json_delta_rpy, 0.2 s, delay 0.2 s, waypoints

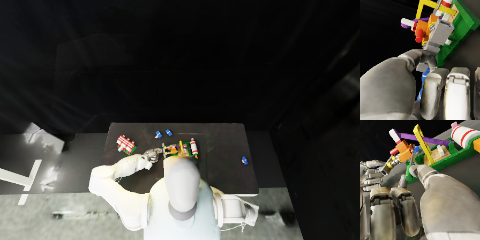R 336 -2 69, 96 21 18, 16 -95 25, 11, tips -33 -86 198, -30 -101 197, -18 -76 102, 2 -77 94, 20 -85 82. L 454 128 72, 16 -99 1, 45 6 -89, 0, tips -38 96 187, -39 101 188, -20 77 100, 0 79 94, 18 86 83. Camera -91 25 1366, 54 -2 -84, -2 -100 1

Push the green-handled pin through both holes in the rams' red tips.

{"right": {"position": {"x": 0.2, "y": 0.3, "z": -0.1}, "rotation": {"roll": 0.2, "pitch": -0.4, "yaw": 0.6}, "grip": 0.00, "index": {"index_x": 0.0, "index_y": 0.1, "index_z": 0.0}, "ring": {"ring_x": -0.1, "ring_y": -0.1, "ring_z": -0.1}}, "left": {"position": {"x": -0.2, "y": -3.9, "z": 0.4}, "rotation": {"roll": -0.8, "pitch": 0.4, "yaw": 0.2}, "middle": {"middle_x": -0.1, "middle_y": 0.1, "middle_z": -0.1}, "ring": {"ring_x": 0.0, "ring_y": 0.1, "ring_z": -0.1}}}
